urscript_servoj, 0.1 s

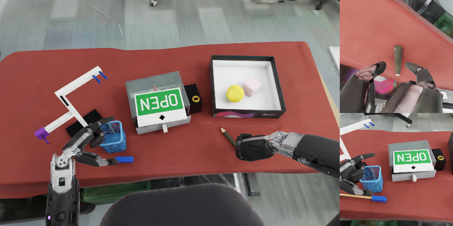R joints -50 -78 80 -97 103 -17 -25, 304 -289 30, 48 17 -86, -41 91 -5, 36, tips 19 7 142, 21 69 146, 4 36 88, -12 31 84, -31 31 83. L joints -15 7 5 -96 -4 -11 -51, 346 119 174, -8 -100 5, 89 -5 45, 103, tips 10 -22 135, 11 109 141, 15 37 84, 30 31 80, 47 27 75. Camera 98 -6 766, 46 -7 -89, -16 -99 -1
servoj([-0.8756, -1.3571, 1.4027, -1.6956, 1.8010, -0.3042, -0.4350]) # right
rq_move(165) # right
set_thumb([0.019, 0.007, 0.142]) # right
set_index([0.021, 0.069, 0.146]) # right
set_middle([0.004, 0.036, 0.088]) # right
set_ring([-0.012, 0.031, 0.084]) # right
set_little([-0.031, 0.031, 0.083]) # right
servoj([-0.2609, 0.1183, 0.0811, -1.6750, -0.0656, -0.1987, -0.8916]) # left
rq_move(0) # left
set_thumb([0.010, -0.022, 0.135]) # left
set_index([0.011, 0.109, 0.141]) # left
set_middle([0.015, 0.037, 0.084]) # left
set_ring([0.030, 0.031, 0.080]) # left
set_little([0.047, 0.027, 0.075]) # left

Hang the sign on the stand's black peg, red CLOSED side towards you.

servoj([-0.8715, -1.3596, 1.4013, -1.6988, 1.8038, -0.3051, -0.4351]) # right
rq_move(168) # right
